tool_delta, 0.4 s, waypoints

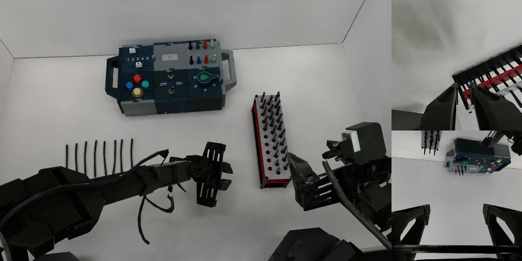R 188 545 218, -30 57 77, -95 -6 -32, 71. L 68 847 275, 52 83 20, 20 -35 92, 14. Camera 931, -2 90 43, 100 2 0

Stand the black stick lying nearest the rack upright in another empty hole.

R500500500500500500500 L603476464492526546501
